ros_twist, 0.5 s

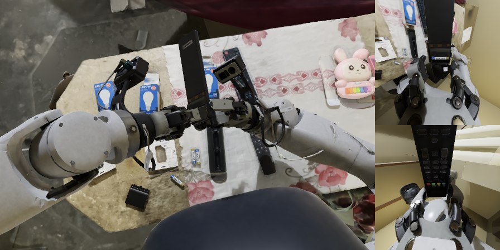R 361 -38 301, 7 75 66, 1 66 -75, 53. L 346 -10 321, 22 -72 -66, -4 -68 73, 54. Camera 196 25 898, 23 -5 -97, -19 -98 0

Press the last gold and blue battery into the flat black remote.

right_twist: {linear: {x: 0.000, y: 0.000, z: 0.000}, angular: {x: 0.00, y: 0.00, z: 0.00}}
right_gripper: {position: 0.012}
left_twist: {linear: {x: -0.017, y: 0.117, z: -0.007}, angular: {x: 0.20, y: -0.01, z: -0.16}}
left_gripper: {position: 0.054}
